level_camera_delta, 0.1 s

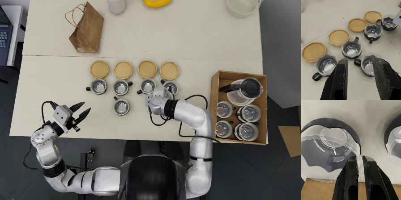R 79 828 135, 30 95 -3, 1 3 100, 4. L -247 683 97, 60 44 67, 75 -1 -66, 26. Camera 896, -1 98 18, 100 1 0

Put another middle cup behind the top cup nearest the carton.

R498504505502500500496 L500500500500500500501
